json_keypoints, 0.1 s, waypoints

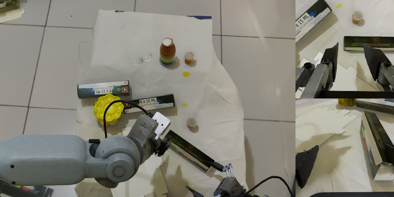R 392 -146 9, 52 80 -31, 84 -54 0, 92. L 479 -45 97, 49 -33 -81, -56 -83 1, 36. Camera 125 -22 1113, 41 3 -91, 7 -100 0
{"right": {"points": [329.9, -241.7, 46.0, 344.6, -115.5, 8.7, 438.8, -176.3, 8.6]}, "left": {"points": [420.3, -5.0, 194.1, 462.9, -68.5, 97.4, 494.3, -21.6, 96.9]}}

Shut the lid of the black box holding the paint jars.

{"right": {"points": [330.3, -242.1, 45.7, 345.4, -115.9, 8.5, 439.3, -176.9, 8.3]}, "left": {"points": [421.4, -5.6, 195.1, 464.1, -68.4, 98.1, 494.8, -22.5, 97.7]}}
